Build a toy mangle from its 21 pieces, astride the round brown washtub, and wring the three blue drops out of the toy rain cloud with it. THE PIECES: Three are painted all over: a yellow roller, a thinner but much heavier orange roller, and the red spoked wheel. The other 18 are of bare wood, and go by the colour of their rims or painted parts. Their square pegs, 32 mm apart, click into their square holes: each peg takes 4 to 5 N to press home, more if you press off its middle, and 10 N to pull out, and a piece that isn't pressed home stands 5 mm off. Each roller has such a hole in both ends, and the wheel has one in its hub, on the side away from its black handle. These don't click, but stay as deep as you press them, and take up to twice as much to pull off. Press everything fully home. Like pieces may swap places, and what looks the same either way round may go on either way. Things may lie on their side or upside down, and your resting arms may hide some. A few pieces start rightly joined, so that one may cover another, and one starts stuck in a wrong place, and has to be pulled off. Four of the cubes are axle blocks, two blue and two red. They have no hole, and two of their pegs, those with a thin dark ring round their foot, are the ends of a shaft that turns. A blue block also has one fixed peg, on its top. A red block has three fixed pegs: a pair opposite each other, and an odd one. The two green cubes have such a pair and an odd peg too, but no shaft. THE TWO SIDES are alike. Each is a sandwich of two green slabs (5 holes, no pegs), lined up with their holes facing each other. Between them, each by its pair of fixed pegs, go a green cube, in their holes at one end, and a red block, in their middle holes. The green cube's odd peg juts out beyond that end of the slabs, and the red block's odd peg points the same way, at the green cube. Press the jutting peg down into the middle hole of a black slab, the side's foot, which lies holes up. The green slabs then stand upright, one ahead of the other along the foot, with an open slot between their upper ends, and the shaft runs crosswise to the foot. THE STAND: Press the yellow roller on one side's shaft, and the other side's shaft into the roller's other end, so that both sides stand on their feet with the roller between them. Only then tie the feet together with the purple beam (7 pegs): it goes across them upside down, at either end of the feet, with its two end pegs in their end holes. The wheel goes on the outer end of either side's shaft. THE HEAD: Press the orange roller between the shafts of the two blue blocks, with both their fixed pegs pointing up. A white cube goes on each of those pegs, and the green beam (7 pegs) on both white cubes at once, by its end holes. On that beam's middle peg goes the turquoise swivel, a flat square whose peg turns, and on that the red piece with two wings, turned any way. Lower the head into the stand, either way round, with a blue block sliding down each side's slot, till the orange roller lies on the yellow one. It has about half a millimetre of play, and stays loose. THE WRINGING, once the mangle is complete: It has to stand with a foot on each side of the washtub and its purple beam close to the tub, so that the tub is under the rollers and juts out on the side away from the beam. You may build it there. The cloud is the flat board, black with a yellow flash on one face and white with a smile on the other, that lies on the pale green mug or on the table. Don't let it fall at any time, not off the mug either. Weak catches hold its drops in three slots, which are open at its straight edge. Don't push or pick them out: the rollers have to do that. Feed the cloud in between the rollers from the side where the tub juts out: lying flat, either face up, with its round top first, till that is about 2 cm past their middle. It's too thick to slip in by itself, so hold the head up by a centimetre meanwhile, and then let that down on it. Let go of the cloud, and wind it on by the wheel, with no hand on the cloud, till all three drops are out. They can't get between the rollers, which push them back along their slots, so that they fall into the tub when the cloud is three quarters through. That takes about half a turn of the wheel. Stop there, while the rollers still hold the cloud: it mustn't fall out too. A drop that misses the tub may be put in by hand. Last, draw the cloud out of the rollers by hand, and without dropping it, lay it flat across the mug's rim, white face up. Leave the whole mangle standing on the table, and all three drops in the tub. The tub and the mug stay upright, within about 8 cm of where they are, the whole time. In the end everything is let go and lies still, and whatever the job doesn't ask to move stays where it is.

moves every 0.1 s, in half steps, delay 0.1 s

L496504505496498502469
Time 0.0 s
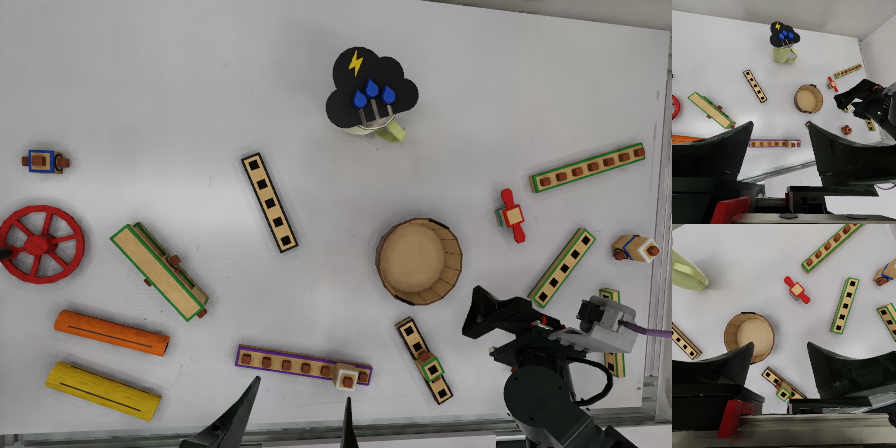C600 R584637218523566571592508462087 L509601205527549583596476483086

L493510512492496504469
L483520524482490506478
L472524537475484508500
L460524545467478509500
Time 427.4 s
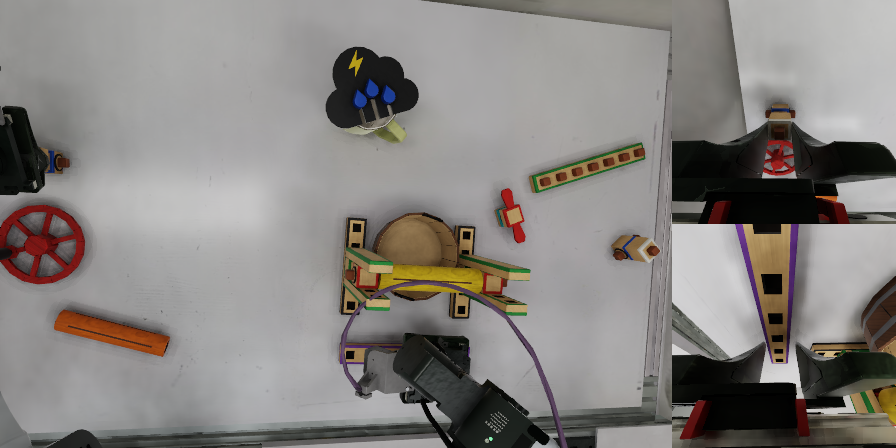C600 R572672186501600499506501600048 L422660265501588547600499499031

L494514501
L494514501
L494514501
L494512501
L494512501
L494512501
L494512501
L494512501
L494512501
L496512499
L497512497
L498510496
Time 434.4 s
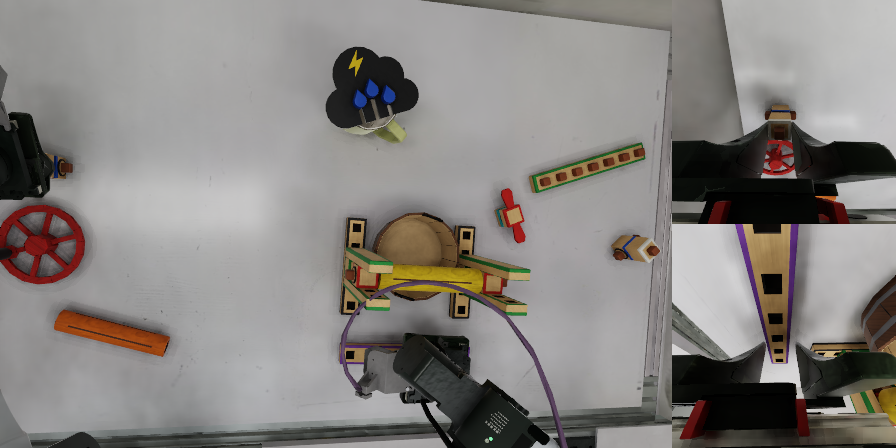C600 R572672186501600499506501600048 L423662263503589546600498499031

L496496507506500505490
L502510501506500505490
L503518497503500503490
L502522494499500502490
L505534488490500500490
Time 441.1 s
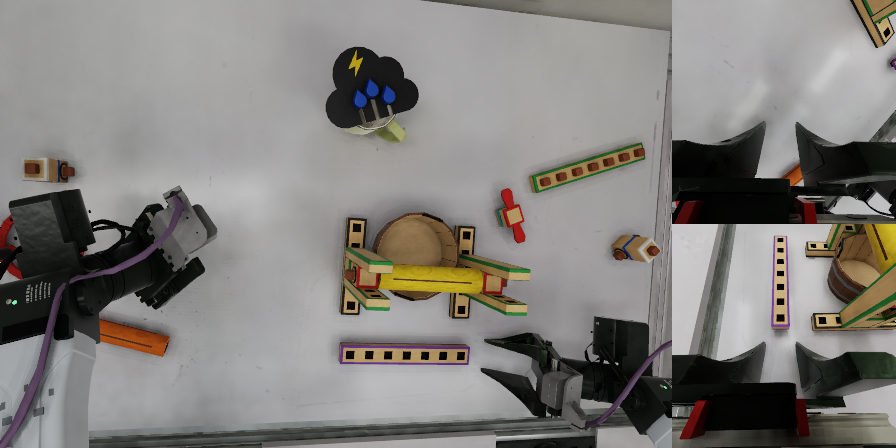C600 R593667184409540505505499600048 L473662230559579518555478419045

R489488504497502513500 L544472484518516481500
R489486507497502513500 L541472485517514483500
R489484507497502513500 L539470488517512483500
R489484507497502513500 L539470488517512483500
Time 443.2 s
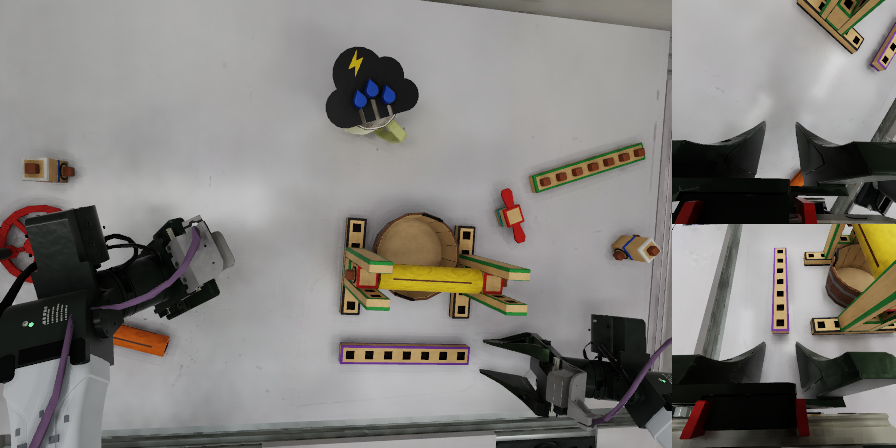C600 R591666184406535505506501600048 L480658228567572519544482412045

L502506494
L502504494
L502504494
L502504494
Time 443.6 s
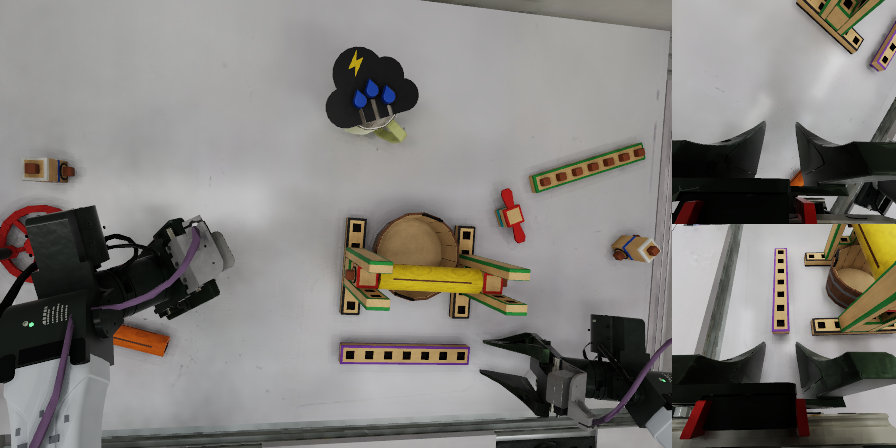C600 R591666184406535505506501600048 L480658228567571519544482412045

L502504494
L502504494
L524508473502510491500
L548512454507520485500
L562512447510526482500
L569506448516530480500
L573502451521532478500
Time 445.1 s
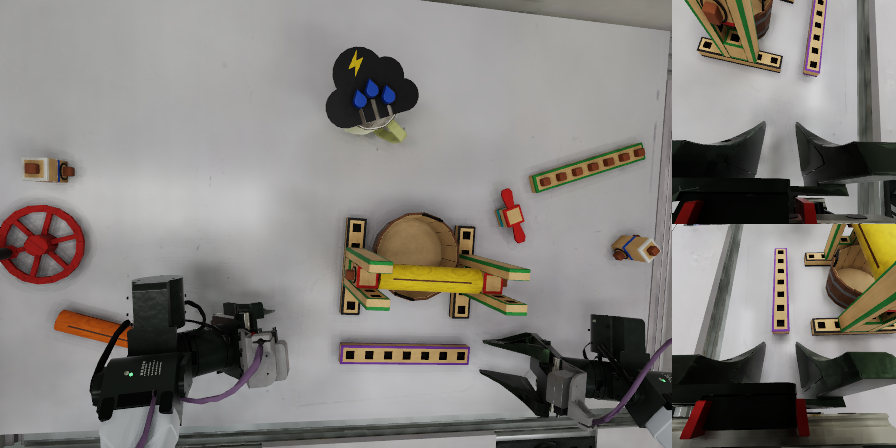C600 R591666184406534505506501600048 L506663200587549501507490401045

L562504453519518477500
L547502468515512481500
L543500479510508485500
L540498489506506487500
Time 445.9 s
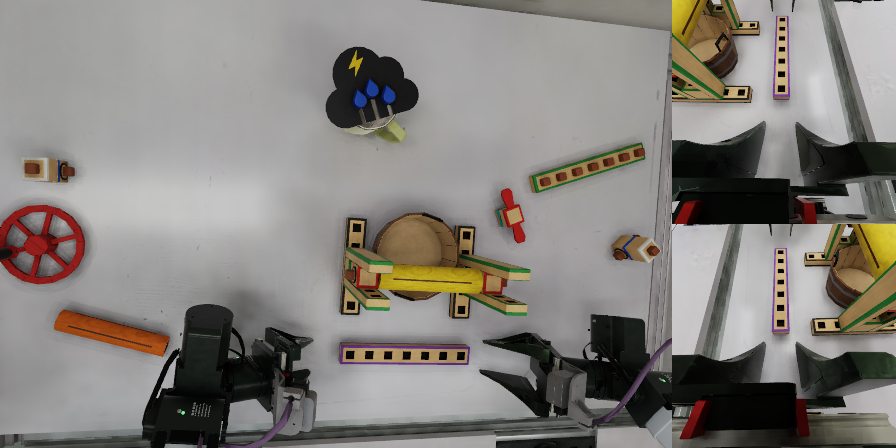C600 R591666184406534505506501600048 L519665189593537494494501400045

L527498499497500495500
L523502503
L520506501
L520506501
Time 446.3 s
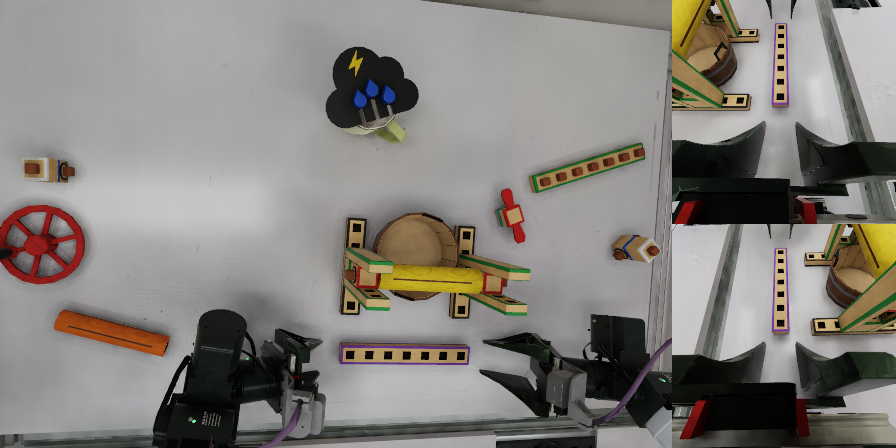C600 R591666184406534505506501600048 L522664188594535494493502400045

L520508501
L516508503
L512510505
L509510505
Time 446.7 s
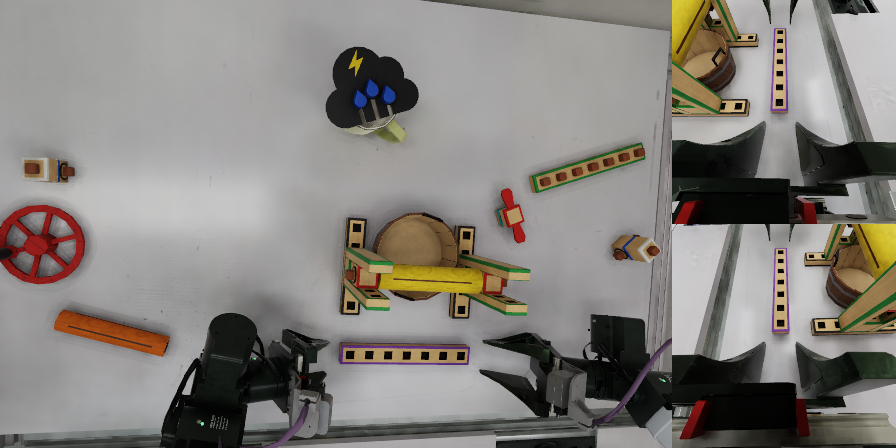C600 R591666184406534505506501600048 L525664188594533493493501400045

L506514502
L506514502496496505500
L503514503496496505500
L500514503496496505500
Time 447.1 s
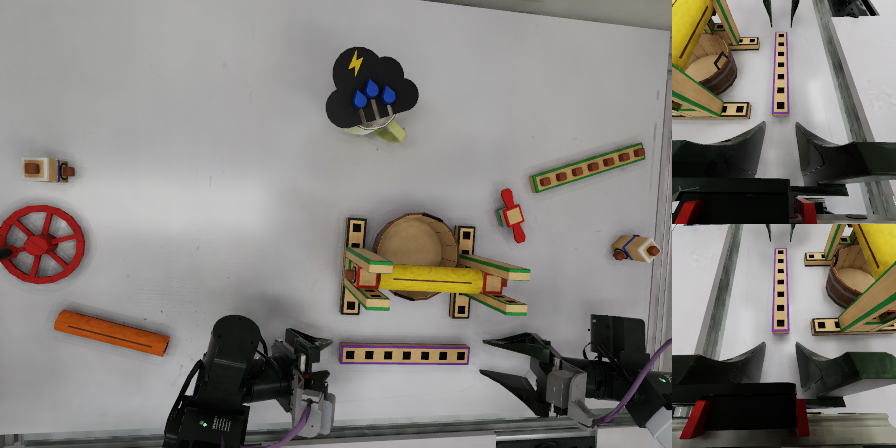C600 R591666184406534505506501600048 L526664188594532494493502400045

L497516503496496505500
L497516503496496505500
L499516502496496505500
L500516500495498506500
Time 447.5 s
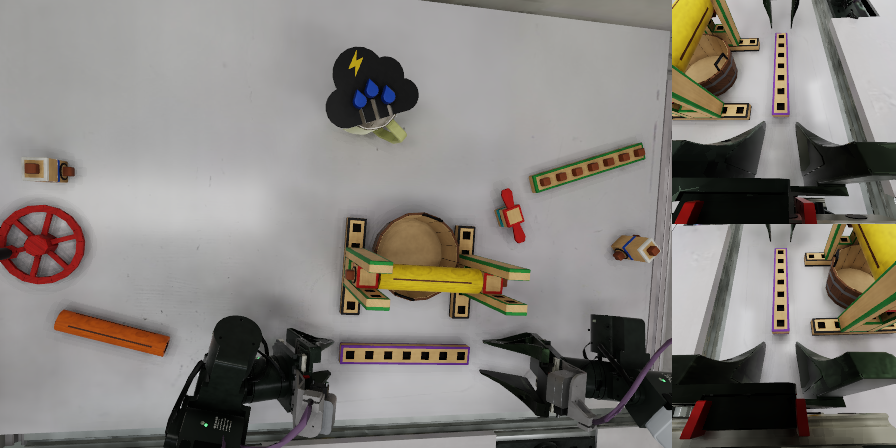C600 R591666184406534505506501600048 L526664188595532494493502400045

L499516502495498506500
L499516502495496506500
L497516503495496506500
L499516502495496506500
L497516503496496505500
L499516502495496506500
L497516503496496505500
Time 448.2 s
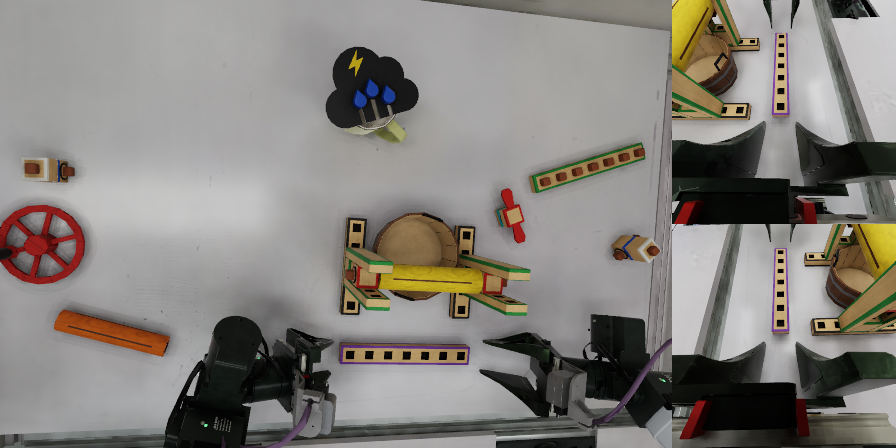C600 R591666184406534505506501600048 L526664188595532494493502400045

L499516502495498506500
L499516502495498506500
L499516502495498506500
L499516502495498506500
L499516502495496506500
L499516502495498506500
L497516503495496506500
L497516503495496506500
L499516502495498506500
L499516502498498506500
L499516502498498506500
L497516503495496506500
L497516503495496506500
L497516503495496506500
L499516502498498506500
L499516502498498506500
L497516503498498506500
L497514503498496506500
L497514503498496506500
L497514503498496506500
L497514503498498506500
L497514503498498506500
L499514502498498506500
L499512502
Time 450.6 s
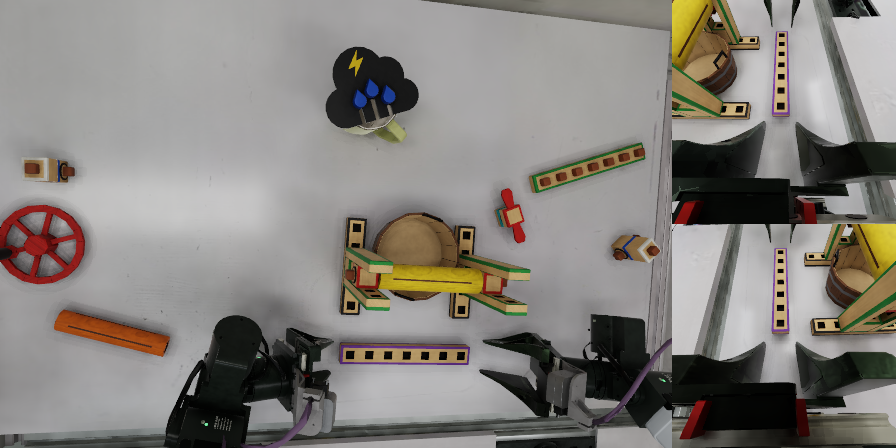C600 R591666184406534505506501600048 L526664188594532494493501400045

L499510502
L497510503
L497510503
L497510503
L497510503
L497510503
L497510503
L499510502
L499510502
L499508502
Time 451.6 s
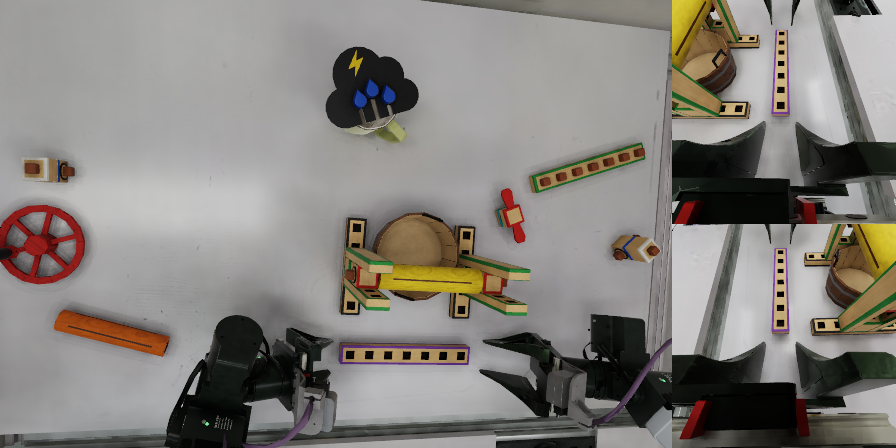C600 R591666184406534505506501600048 L526665188594533494493501400045

L499506502
L499506502
L499506502
L499506502
L499506502
L499506502
L499506502
L499506502
L499504502
hold
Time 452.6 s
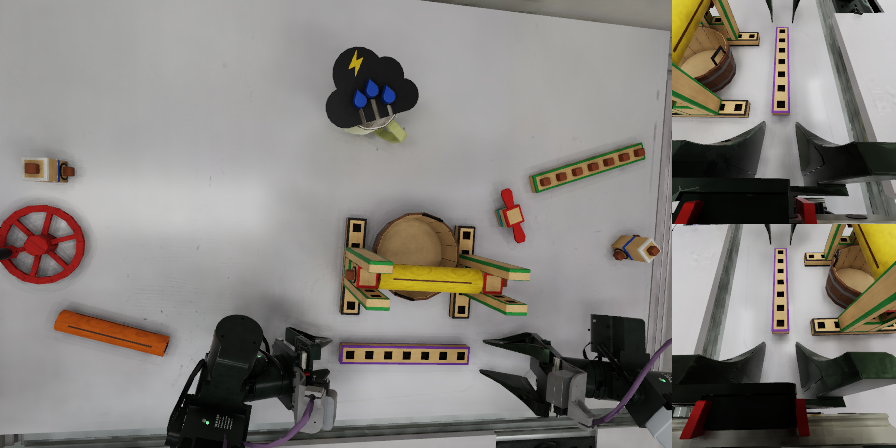C600 R591666184406534505506501600048 L526665188594534494494500400045

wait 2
R496500499 L502500501
R494502498 L503500500
R491502498 L507502501
R488502495 L510502500
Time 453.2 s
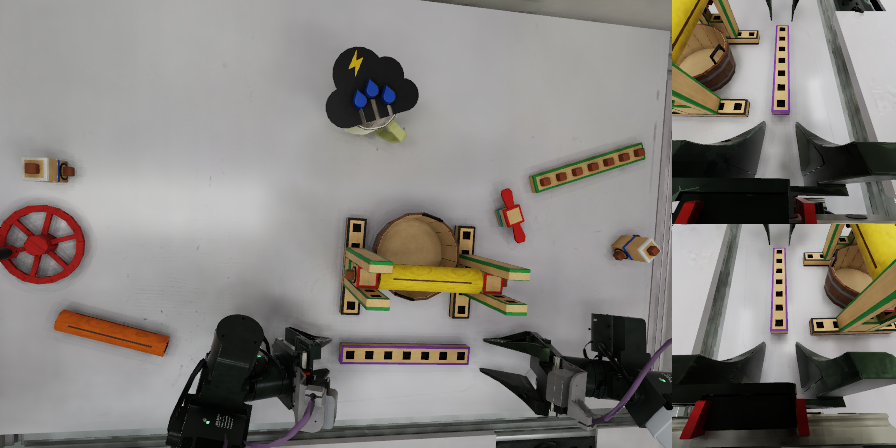C600 R591666185406535506506500600048 L526666188594535494494500400045

R486502491 L512502502
R483504489 L513502503
R485502487 L513504503
R485502487 L513506500500496497500
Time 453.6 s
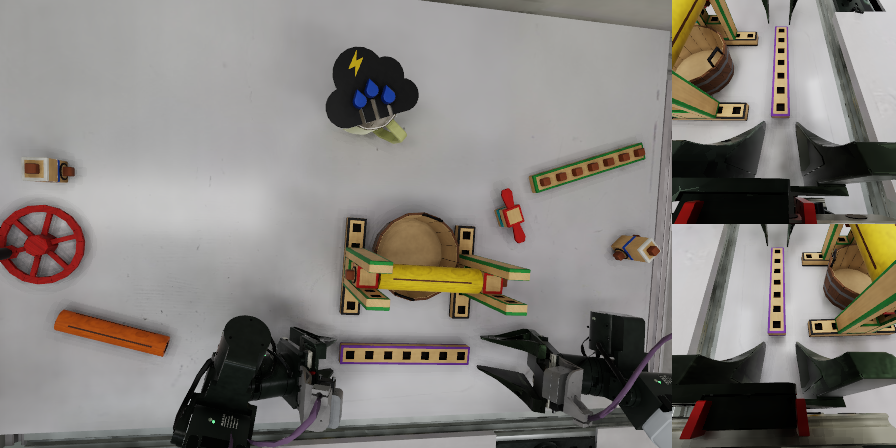C600 R590666185406535506506500600048 L528666188594535494493500400045

R486502489 L512506502
R485502490 L513504503
R483504489 L515500507
R483502489 L515500507
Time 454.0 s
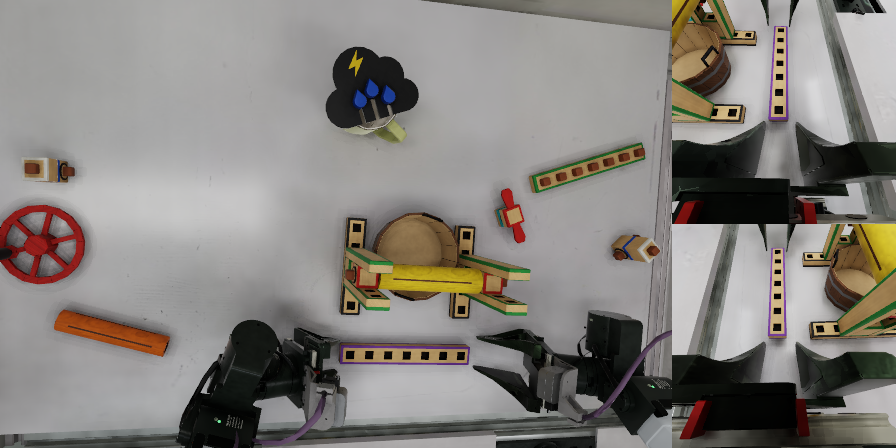C600 R589667185407535505506501600048 L530667188594534494494499400045

R485502490 L513502506
R486502491 L512504505
R486502491 L513504503
R485502490 L513502503
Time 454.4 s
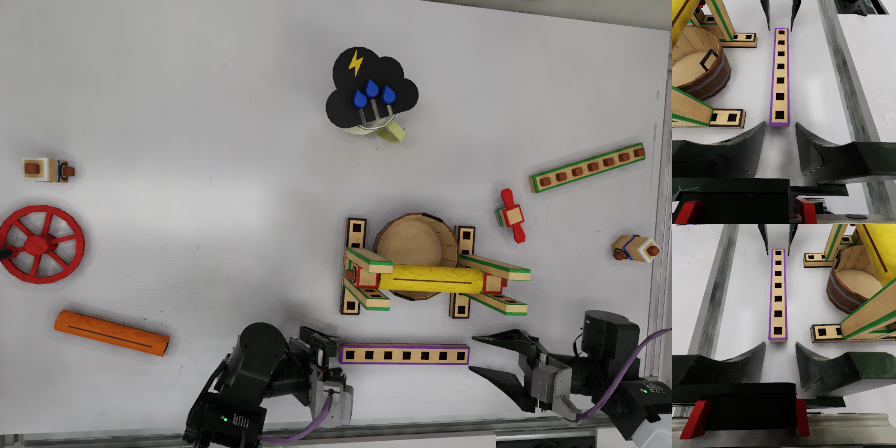C600 R587667185406535505506501600048 L532668188594534494494499400045

R485502490 L513502503
R485502490 L512502505
R486504491 L509502505
R486504491 L506500505
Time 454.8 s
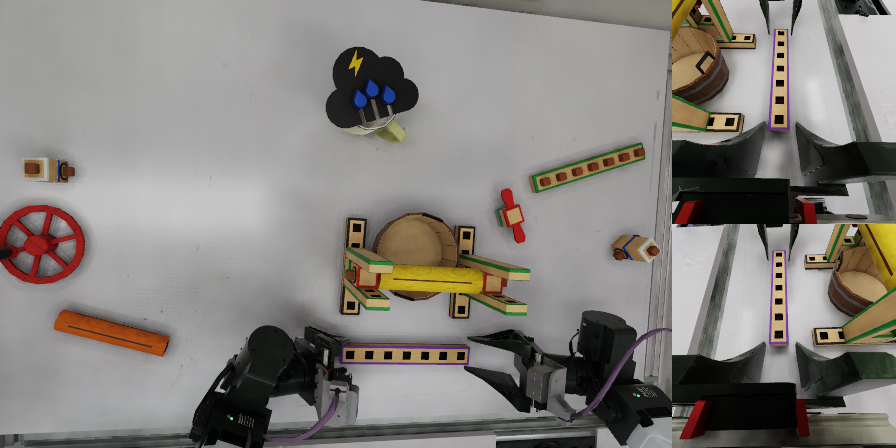C600 R585668185406535505506502600048 L534669188594534494494499400045

R488504493 L505498504
R488504493 L503498503
R488504493
R488504493
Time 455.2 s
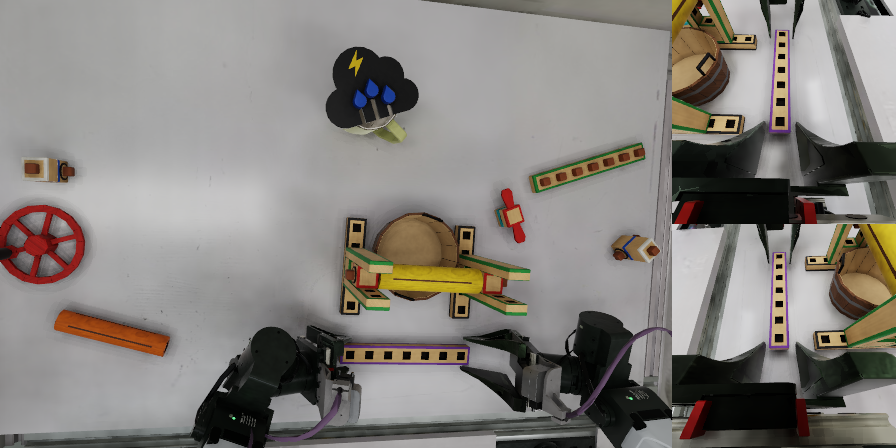C600 R583668185406534505506502600048 L535669188594534494494499400045

R491504492
R494504495
R497506495
R498506493
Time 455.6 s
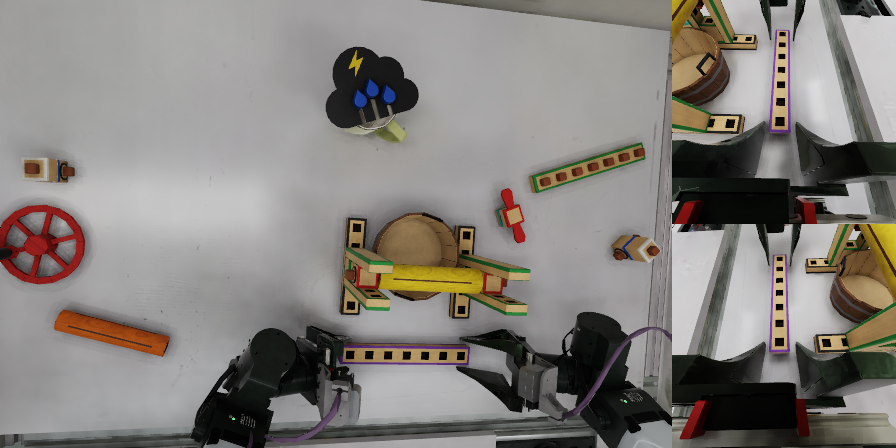C600 R582668185406533505506502600048 L535669188594534495495499400045

R498506490
R498506490
R499506489
R500506490
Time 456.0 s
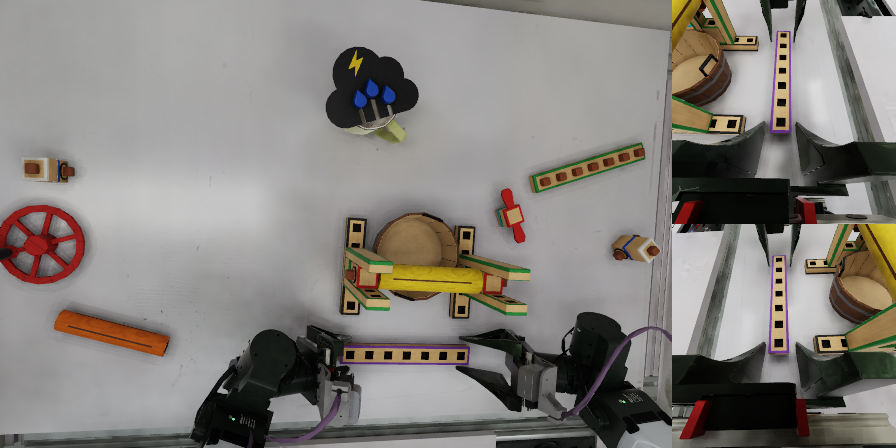C600 R582668185406533505506502600048 L535668188594533495495500400045

R500506490
R500506490
R500506490
R500506490
R500506490
R501506493
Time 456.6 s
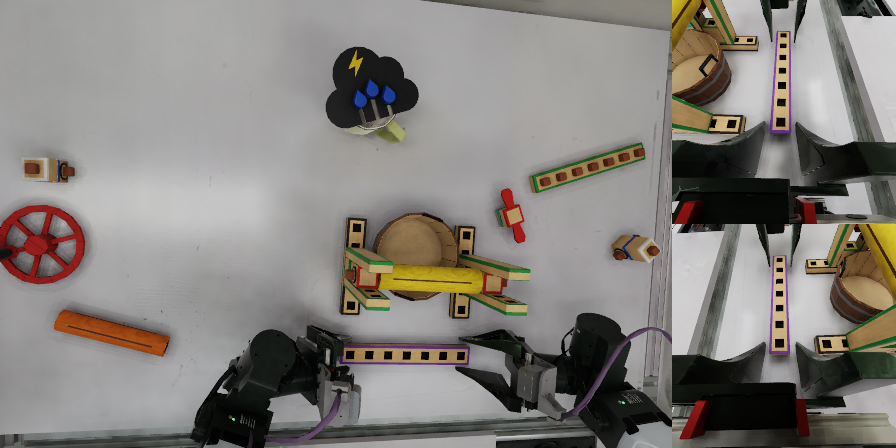C600 R581668185406533505506502600048 L535668188594533495495500400045

R501504498
R502504501
R503504500
R503504500
R503504500
R503504500
R501504498
R500504500
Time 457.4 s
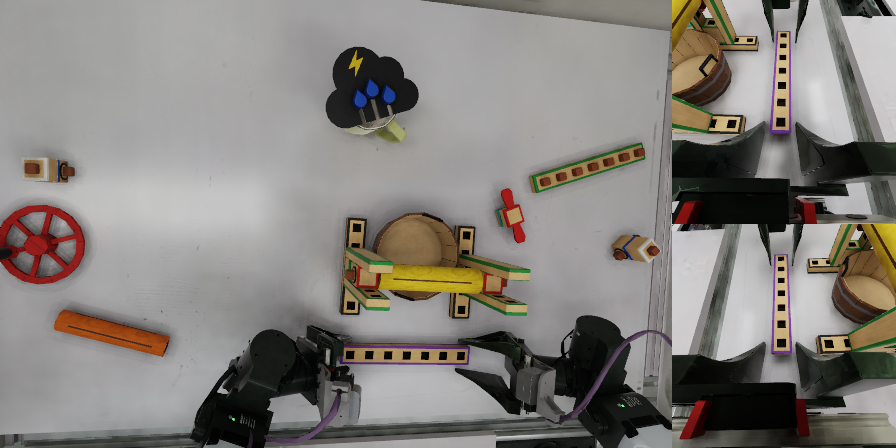C600 R581668184406534505506502600048 L535668188594533495495500400045

hold
hold
hold
R501502498500498500471 L500502500500500500474
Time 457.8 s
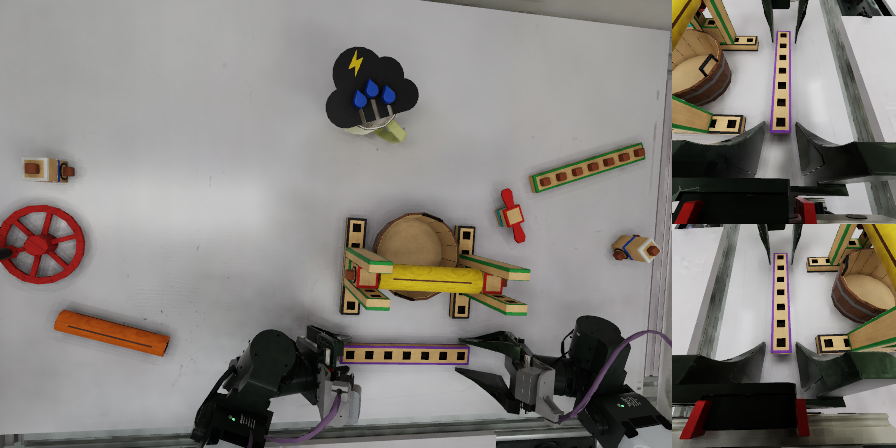C600 R582669184406534505506502600048 L535668188594533495495500400045

R501502498500498500471 L500500500500500500474
R501502498500498500479 L500500500500500500481
R501500498500498500489 L500500500500500500489
R501500498500500500489 L500500500500500500489
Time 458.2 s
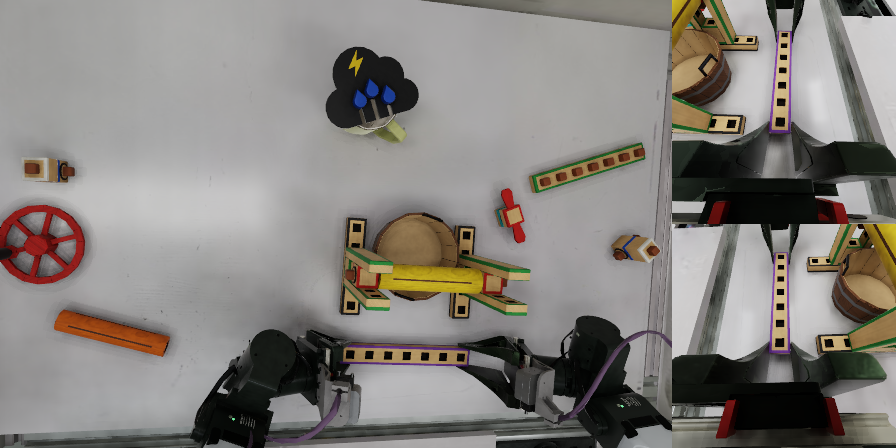C600 R581669184406534505506502600031 L535668188594533495495500400031

R501500498500498500489 L500500500500500500489
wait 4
R500494500 L500494500
R500488500 L500490500
R500474503 L498474506
R499460504 L497462510
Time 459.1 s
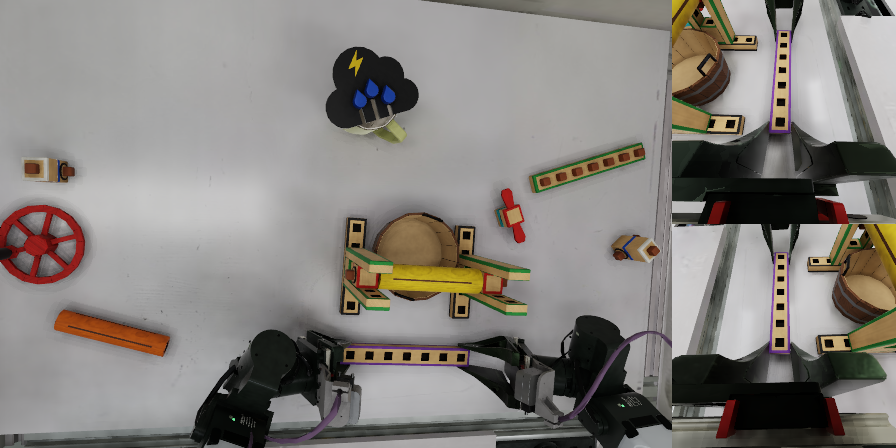C600 R582669184406535505505502600031 L535668187594534495495499400031

R500456528 L499458533
R503460549502502501490 L501462555
R505474566 L503474572
R502486567 L503486572
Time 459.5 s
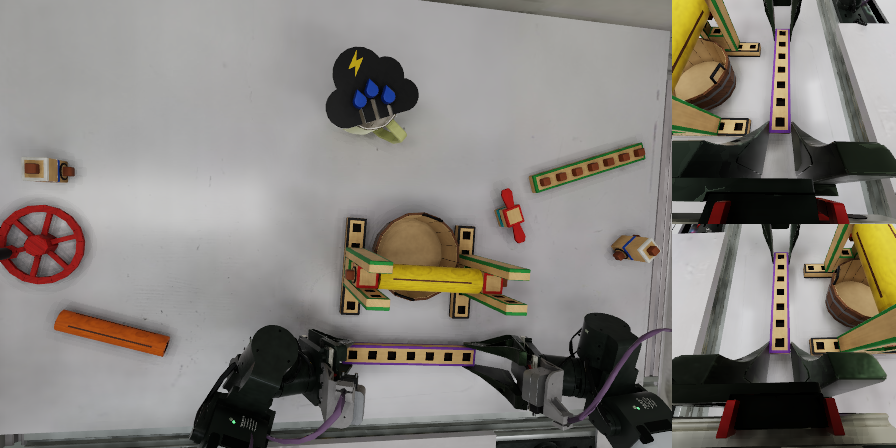C600 R582664187407536505505501600031 L535664191594534494494499400031

R502492545 L501492552
R498492540 L499492546
R500490538 L500490544
R499492543 L499490548
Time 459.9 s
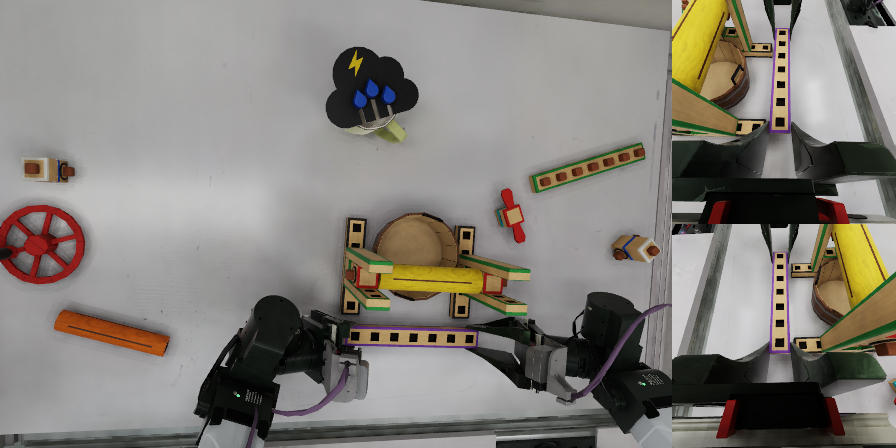C600 R583664194407537505506502600031 L536664197594534494494498400031

R498492534 L500490541
R497492529 L499490536
R498490524 L499490530
R497492529 L498490534
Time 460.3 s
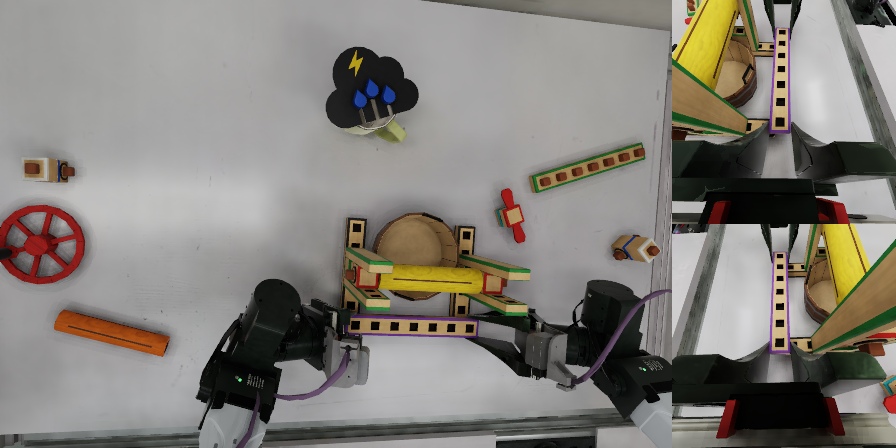C600 R583664198407537505506502600031 L536665201594534494494498400031

R499490530 L498490534
R499492530503502505490 L499490536505498497490
R497492529503502505490 L498490534507498498490
R497492523 L497492529
